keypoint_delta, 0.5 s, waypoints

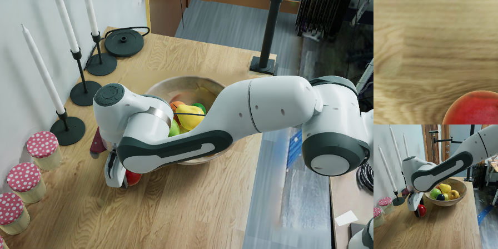R -171 1041 603, 1 100 -1, 17 0 99, 78. Camera 1087, 0 80 59, 100 0 0

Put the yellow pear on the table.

R500475501498499496500499505
